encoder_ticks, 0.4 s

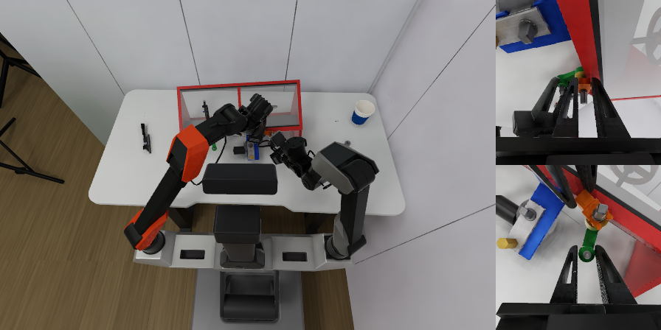R joints 35 112 -25 -59 -6 -13, 347 -109 76, 79 43 -43, 57 -77 27, 20. L joints -48 139 -134 53 3 -122, 370 -66 124, 42 -32 -85, 86 -16 49, 15. Camera -194 -37 892, 48 3 -87, 4 -100 -2
2442,3319,1760,1381,1977,1900,20,1499,3625,528,2653,2087,659,15

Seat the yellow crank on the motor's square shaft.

2441,3318,1757,1385,1978,1900,34,1497,3636,507,2667,2091,660,28
